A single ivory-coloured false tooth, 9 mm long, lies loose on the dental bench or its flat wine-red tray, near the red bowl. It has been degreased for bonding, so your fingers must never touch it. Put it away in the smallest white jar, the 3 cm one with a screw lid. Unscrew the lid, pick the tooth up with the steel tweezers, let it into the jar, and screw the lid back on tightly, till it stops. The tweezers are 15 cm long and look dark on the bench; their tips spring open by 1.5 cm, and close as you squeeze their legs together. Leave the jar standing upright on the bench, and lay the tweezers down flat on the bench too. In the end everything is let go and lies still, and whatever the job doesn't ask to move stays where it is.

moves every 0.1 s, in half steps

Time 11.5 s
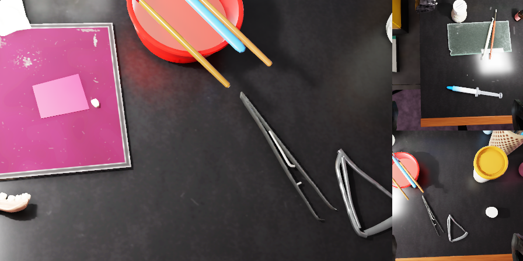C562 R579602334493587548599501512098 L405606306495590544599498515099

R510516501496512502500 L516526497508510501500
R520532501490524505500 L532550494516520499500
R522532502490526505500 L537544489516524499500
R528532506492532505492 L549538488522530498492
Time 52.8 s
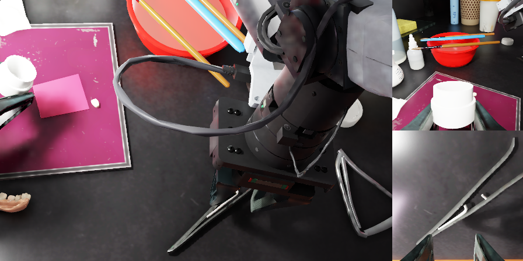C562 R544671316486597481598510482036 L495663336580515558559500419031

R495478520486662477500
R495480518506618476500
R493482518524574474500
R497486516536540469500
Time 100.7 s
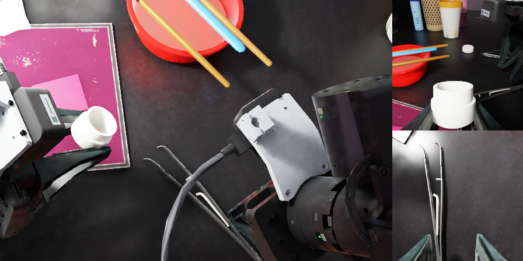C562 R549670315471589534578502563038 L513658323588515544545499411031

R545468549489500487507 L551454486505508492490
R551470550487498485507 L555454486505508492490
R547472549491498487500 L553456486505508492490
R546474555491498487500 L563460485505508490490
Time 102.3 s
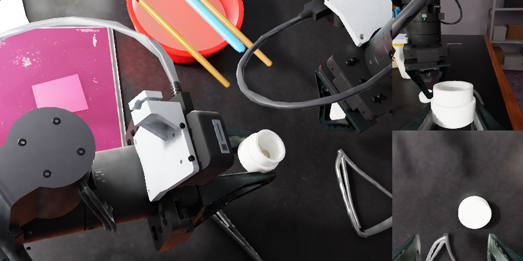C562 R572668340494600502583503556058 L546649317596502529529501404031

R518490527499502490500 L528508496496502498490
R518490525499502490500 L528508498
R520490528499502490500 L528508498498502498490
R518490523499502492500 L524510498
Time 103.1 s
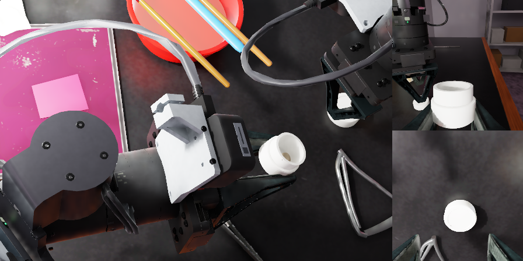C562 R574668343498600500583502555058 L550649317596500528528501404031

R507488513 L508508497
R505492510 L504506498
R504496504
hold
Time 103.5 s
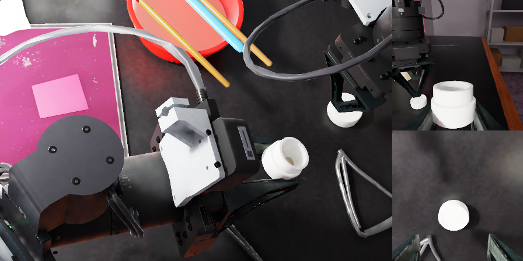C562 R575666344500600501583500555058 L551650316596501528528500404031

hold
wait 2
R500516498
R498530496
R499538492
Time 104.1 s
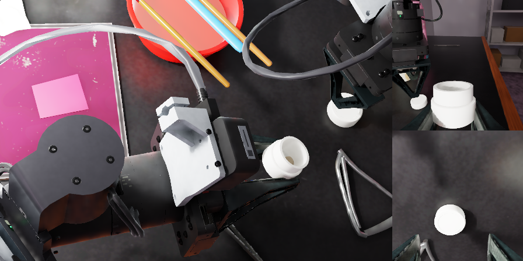C562 R575668346500600503583499555058 L551650316596501528528500404031

R499538480494500500500
R500538478492500499500
R499534482
R499534482
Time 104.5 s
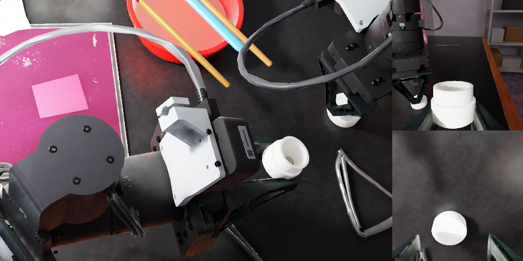C562 R575671346500600502583499555058 L551650316596501528528500404031

R499534482
R499530482
R499530480
R499528482
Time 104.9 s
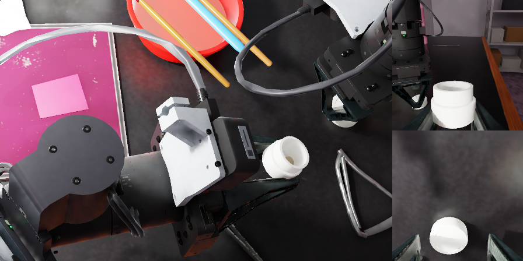C562 R575674346500600502583499555058 L551650316596501528528500404031

R499526482
R499520482
R499518480
R499516482
R499516482
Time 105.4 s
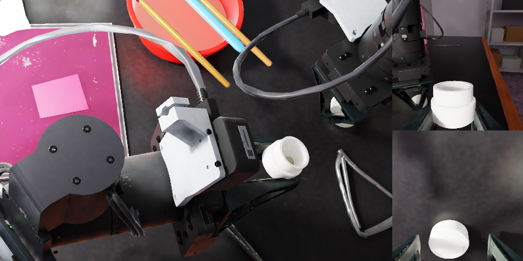C562 R575675345500600501583499555058 L551650316596501528528500404031

R499514482
R499512486
R499506492
hold
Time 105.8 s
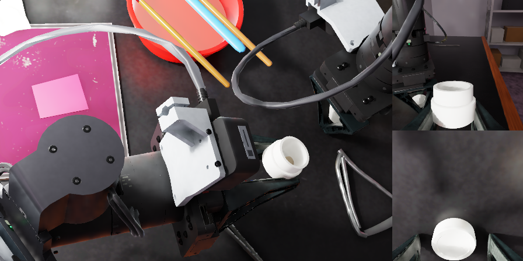C562 R575677343500600499583500555058 L551650316596501528528500404031

hold
hold
hold
R500498502502500500463
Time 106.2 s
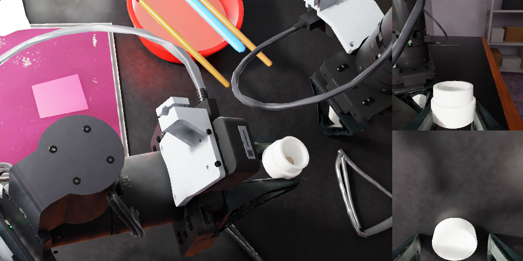C562 R575677343500600499583500555048 L551650316596501528528500404031

R500498500502500500463
R500498500500500500484
R500496500500500502490
R500496502500500502490
R498496502502500500490
R500496502
R500496502
R500496502
R500496502
R500496502
R500496502
R500496502
hold
R500496502
hold
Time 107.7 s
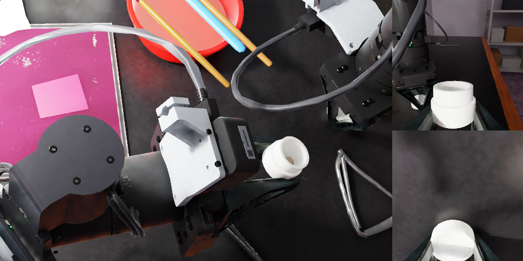C562 R575677343500600500583500555032 L551650316596501528528500404031

hold
hold
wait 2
R496456496
R493412491
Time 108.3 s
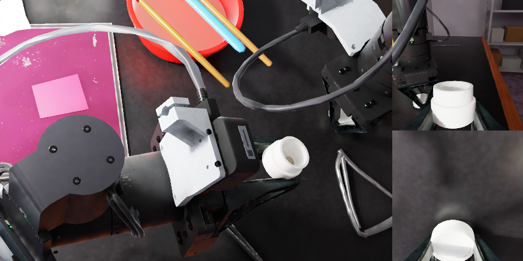C562 R575674341500600497583502555032 L551650316596501528528500404031

R479390488499512510490
R464390493503522518490
R450406474496532528490
R437412461494536532490
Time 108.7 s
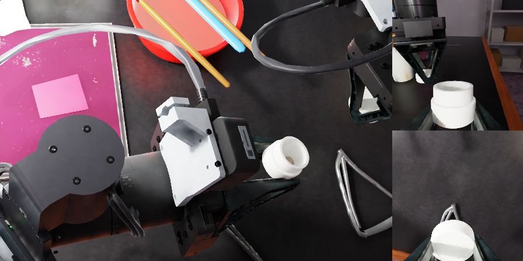C562 R573657334494600493588509547032 L551650316596501528528500404031

R427410459493540536490
R423406458493540536490
R423412456491540537490
R423420454491540537490
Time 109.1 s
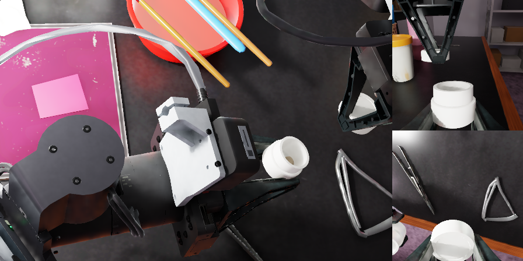C562 R563644325477597490593524529032 L551650316596501528528500404031

R432446465494530528490
R446468476497518518490
R457488479495510512490
R469498480493508508490
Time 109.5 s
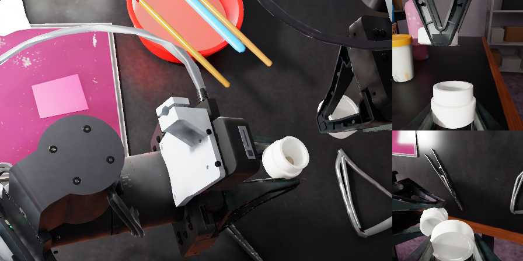C562 R557638320469595493593531521032 L551650316596501528528500404031

R474502478492506505490
R477504480492504505490
R477506480494502506490
R477506480494502504490
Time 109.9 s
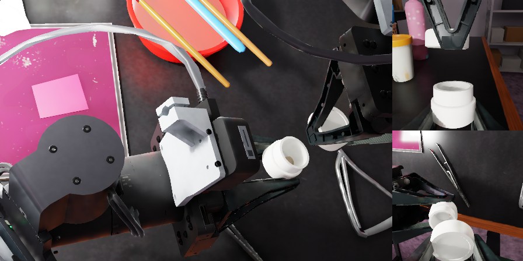C562 R554638318469595493593532520032 L551650316596501528528500404031

R479504484494502504490
R485504491496502504490
R488506495496502504490
R488506495496500504490
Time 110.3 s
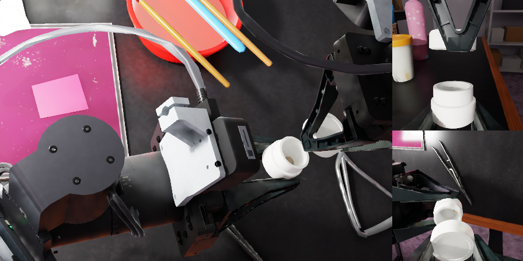C562 R554637317469595493593532519032 L551650316596501528528500404031

R488504497496500504490
R490504497496500504490
R492504497
R494506498
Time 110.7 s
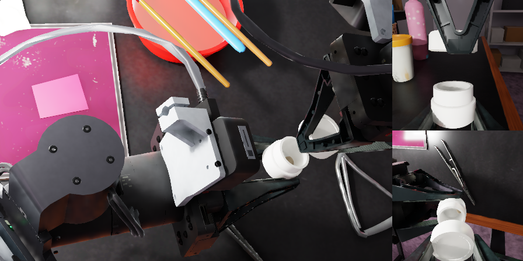C562 R553638316468594492592533519032 L551650316596501528528500404031

R496504500
hold
hold
hold
R496514500
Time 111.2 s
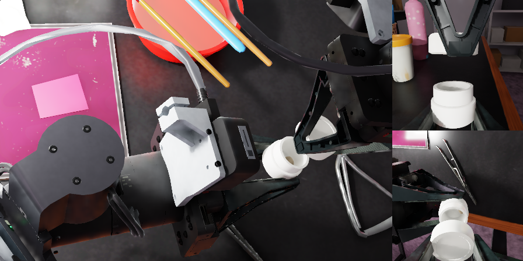C562 R552638316467594492592534519032 L551650316596501528528500404031

R490524499
R492522495
R494520494
R494518498
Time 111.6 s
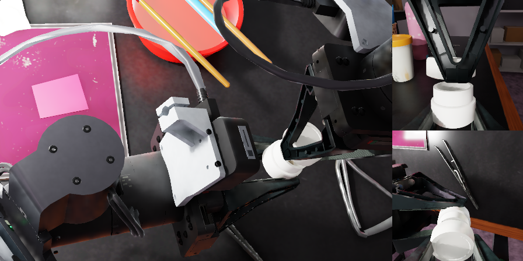C562 R551642316467594491592534519032 L551650316596501528528500404031

R496516496
R496514496
R496516498
R494512498
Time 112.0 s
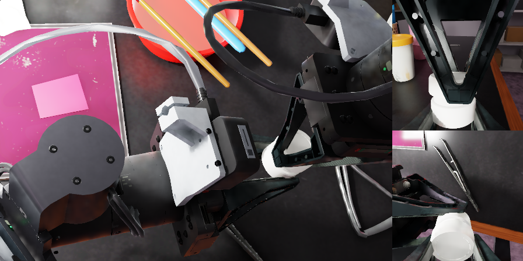C562 R550644316467594491592534518032 L551650317596501528528500404031

R496510498
R496510498
R496508498
R498504498
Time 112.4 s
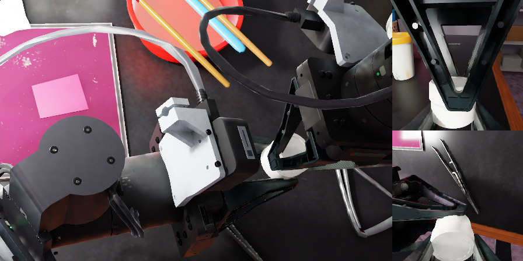C562 R549646316468594491592534518032 L550651317596502529529500404031

L500494500
L500494500
L500494500
R498502498 L500494500
R498500498 L500494500
L500494500
L500494500
L500494500
L500494500
L500494500
L500494500
L500494500
L500496500
L500496500
L500496500
L500496500
L500496500
L500496500
L500496500
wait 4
R498500498486534499490
R498500498474568496490
R498500500464596493490
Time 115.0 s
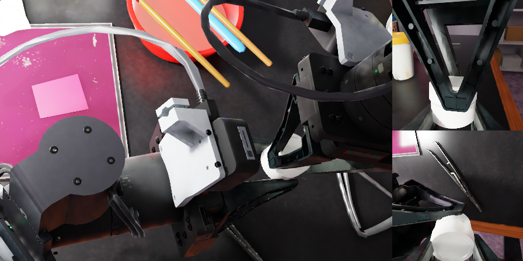C562 R549646315467594491594533500032 L550651317596502528528500404031

R498502500460610493490
R500502500457618491490
R500502500455622491490
R502502500461608491490
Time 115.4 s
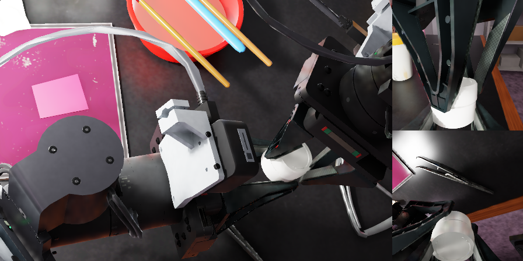C562 R549646315466594491582524448032 L551651316596501527527500404031

R502504502467596492490
R504504502471584492490 L500498504
R504504502473578492490 L500498504
R504504502473574492490 L500498504
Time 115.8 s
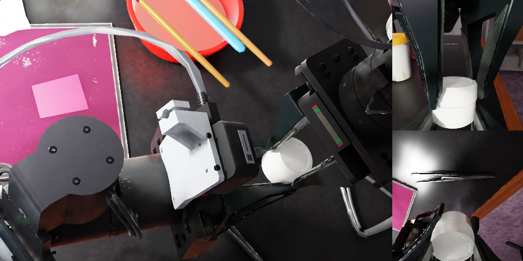C562 R549646315466594491557513419032 L551651316597501526526500403031

R504504502473574492490 L500498506
R504504502473574492490 L500498506
R506504502473574492490 L500498506
R500500500500500500490 L499498508
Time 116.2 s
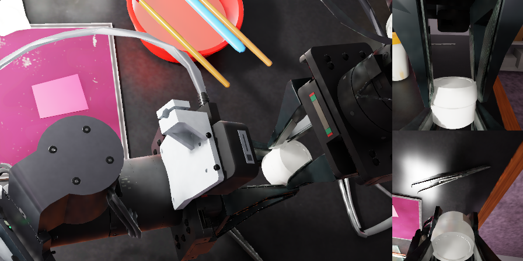C562 R549646314466594491537504407032 L551651315597501525525499403031

R500500500500500500490 L499498508
L499498510
L499498508
L499498508
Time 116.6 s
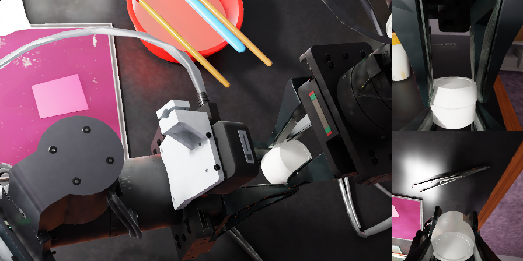C562 R549646315466594491537505407032 L551651315597501526526499403031

L500498506500496500532
L500498506500496500532
R506500502 L500498504500498500519
R512502505
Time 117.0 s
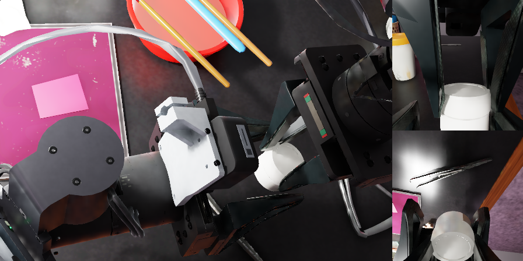C562 R547646314464593490538505407032 L550651317596501529529499404062

R514502507502502494490 L502500496
R512502507502502494490 L502500496
R512502505502500494490 L473496488
R510500505 L443492480
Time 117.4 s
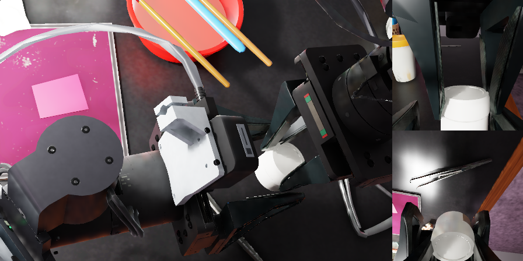C562 R547646314464593490538504407032 L549650316596500529529500404062

R506500504 L420492470
R504500504 L437500481
R511510513505500490490 L433508485498502504500
R519522521505500482490 L423512478496504506500
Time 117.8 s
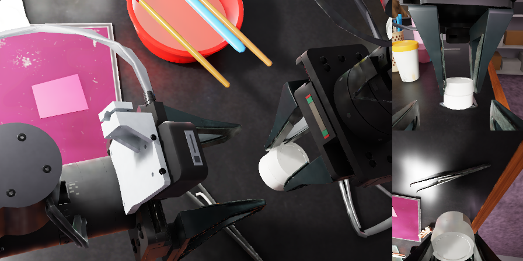C562 R549646315467594491538505408032 L539646313596499529529500404062

R526532528506500474490 L410510473496504506500
R521528520503502480490 L433504481
R526536522504502472490 L463510485498504504500
R530546528507502464490 L483520489496504506500
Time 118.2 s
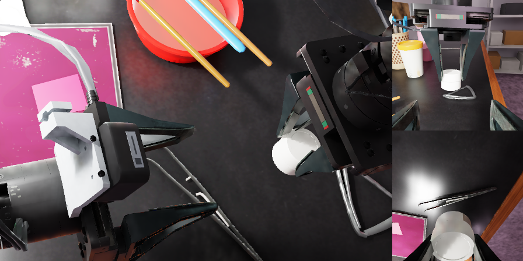C562 R552650320478598497539506408032 L531644311596498528528501404062

R536564529505502458490 L487524491496502506500
R540572527505504456490 L486522493496502506500
R535574519502504468490 L486522493496502506500
R527570510499504480490 L490516495
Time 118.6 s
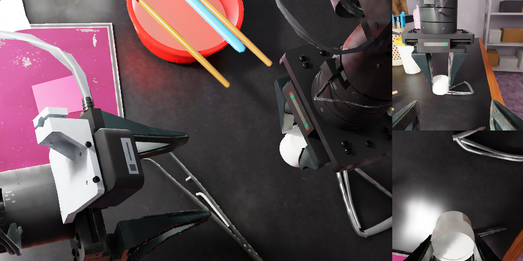C562 R557660325495600502540504408032 L530646310596500528528500404062

R520562501495502490490 L494508498
R514552499494502494490 L496504500
R510544501496502496490
R512536499496502496490
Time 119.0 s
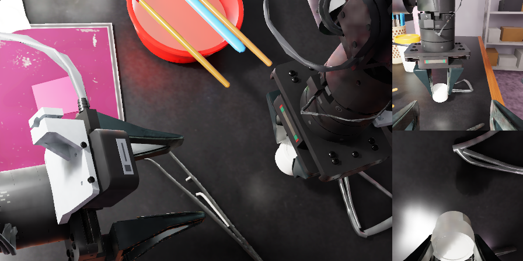C562 R558667326497600502540503408032 L529646310596501527527499404062

R510532497494502496490
R508530495494502498490
R506528494
R506526494
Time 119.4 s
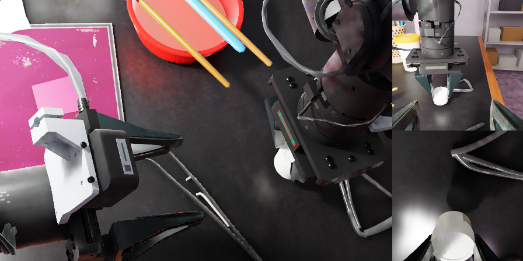C562 R558670326498600501539502408032 L529646310596501527527499404062

R506528494
R504526494
R505522492
R504516494
